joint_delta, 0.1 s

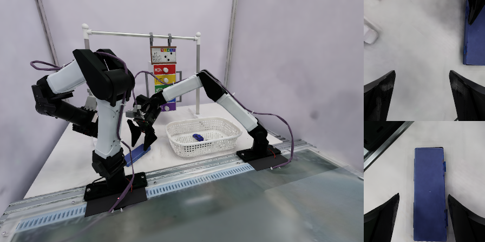R joints 58 139 113 -40 -56 -59, 172 209 53, -59 63 -51, 75 66 -5, 67. L joints 46 72 51 -71 48 93, 201 369 122, 52 -53 -67, -71 -70 1, 74. Camera -499 243 456, 86 -30 -40, -33 -94 0

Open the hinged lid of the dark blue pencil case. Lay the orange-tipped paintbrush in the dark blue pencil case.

R454391407537555573501 L500500500500500500501
